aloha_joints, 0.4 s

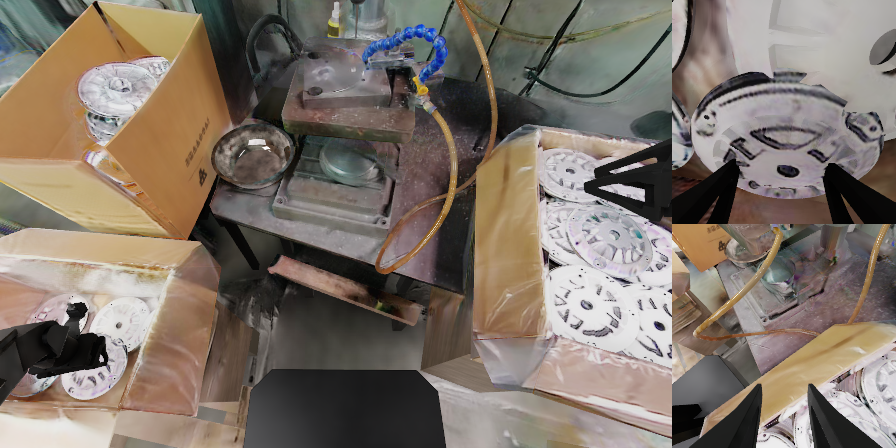R joints 7 63 -6 -110 -72 28 51, 468 -321 359, 51 56 -66, 70 -71 -7, 35. L joints 7 -41 -19 25 43 -20 -46, 284 586 -74, -15 4 -99, 20 -98 -7, 63. Torso joints 33. Base. Camera 218 25 668, 51 0 -86, 1 -100 0
[0.127, -0.723, -0.329, 0.436, 0.743, -0.347, -0.804, 0.63, 0.121, 1.097, -0.096, -1.919, -1.256, 0.491, 0.892, 0.35, 0.033, 0.000, 0.000, 0.000]

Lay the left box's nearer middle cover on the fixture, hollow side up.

[0.133, -0.720, -0.332, 0.434, 0.743, -0.347, -0.804, 0.64, 0.148, 0.951, -0.121, -2.089, -1.190, 0.325, 0.847, 0.35, 0.033, 0.000, 0.000, -0.001]
